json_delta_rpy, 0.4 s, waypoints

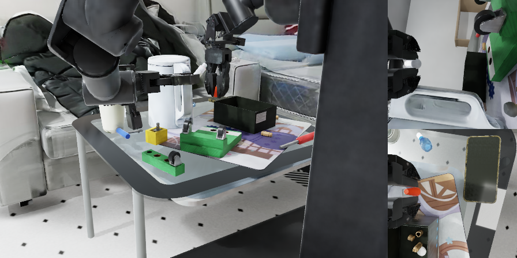R 515 -176 74, -1 4 -100, -97 -24 0, 18. L 345 30 182, -11 -99 -1, 99 -10 -11, 15. Camera -527 573 387, 80 -50 -33, -53 -85 0

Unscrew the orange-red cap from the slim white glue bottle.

{"right": {"position": {"x": 4.4, "y": -7.1, "z": -35.2}, "rotation": {"roll": -1.8, "pitch": 0.1, "yaw": 0.9}, "grip": 0.00}, "left": {"rotation": {"roll": -0.1, "pitch": 0.0, "yaw": 0.0}, "grip": 0.00}}
